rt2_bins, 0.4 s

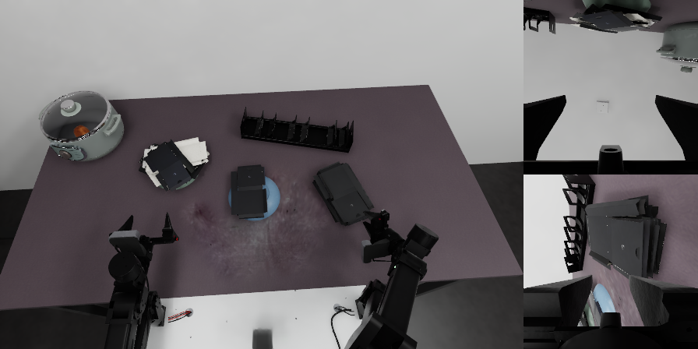R 245 -344 113, 82 33 -47, -45 -16 -88, 44. L 243 319 183, 99 0 -14, -1 100 -9, 106. Camera -97 -3 986, 51 -1 -86, -3 -100 -1

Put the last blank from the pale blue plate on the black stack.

0 128 128 127 127 128 128 149 128 128 128 128 128 128 0
